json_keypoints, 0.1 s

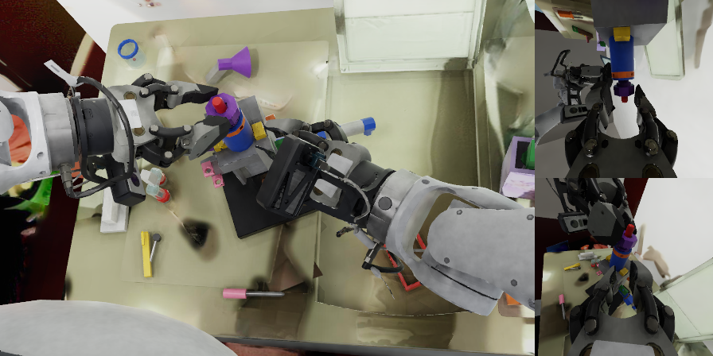R 347 -43 269, 47 88 -8, 85 -43 30, 22. L 364 13 303, 36 -78 -51, 92 40 5, 34. Camera 105 -205 847, 31 25 -92, 11 -97 -23
{"right": {"points": [290.5, -148.4, 279.1, 329.0, -34.0, 262.7, 364.5, -51.7, 275.2]}, "left": {"points": [321.0, 106.3, 364.6, 389.1, 23.5, 304.4, 339.9, 2.2, 301.8]}}

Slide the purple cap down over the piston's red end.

{"right": {"points": [290.5, -148.4, 279.2, 329.0, -34.0, 262.7, 364.4, -51.7, 275.2]}, "left": {"points": [320.6, 106.8, 359.5, 373.0, 17.5, 298.0, 354.6, 9.7, 297.0]}}
